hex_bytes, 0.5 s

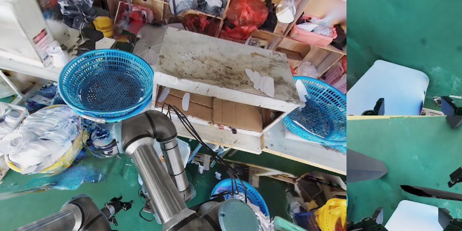R 39 1186 164, 10 99 -4, -97 10 24, 87. L -146 1463 199, 48 73 49, -88 35 34, 88. Camera 1703, 11 83 55, 99 -13 0

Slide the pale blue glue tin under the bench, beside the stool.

536991DAC8303958FF000800800800800800800000
